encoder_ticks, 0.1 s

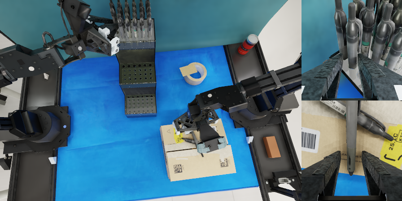R joints 7 -3 24 14 69 -98, -87 -149 133, -25 -3 -97, -17 98 2, 26. L joints 20 -18 23 58 30 -63, 235 91 364, 69 -64 -34, -68 -73 -1, 17. Camera -146 18 779, 29 -3 -96, -11 -99 0
2131,2010,2319,2209,2829,935,26,2280,1840,2310,2704,2385,1330,17

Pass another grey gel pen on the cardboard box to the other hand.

2133,2011,2321,2205,2825,939,0,2280,1840,2308,2696,2380,1341,24
